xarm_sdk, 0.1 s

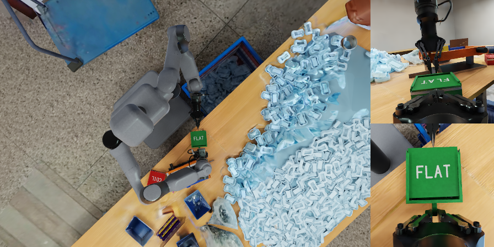R 403 78 22, -20 16 -97, 63 78 0, 9. L 301 162 34, 77 -63 -11, -64 -77 -9, 0. Camera 153 167 2011, 3 -2 -100, 69 72 1
right.set_servo_cartesian([403.3, 77.7, 22.0, -179.9, -14.7, 140.8])
right.set_gripper_position(87)
left.set_servo_cartesian([301.0, 161.9, 33.9, -142.5, -81.9, -77.0])
left.set_gripper_position(0)

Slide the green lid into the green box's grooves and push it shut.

right.set_servo_cartesian([402.0, 78.4, 22.4, -179.9, -14.9, 140.9])
right.set_gripper_position(0)
left.set_servo_cartesian([306.1, 157.0, 35.6, -141.2, -82.2, -78.2])
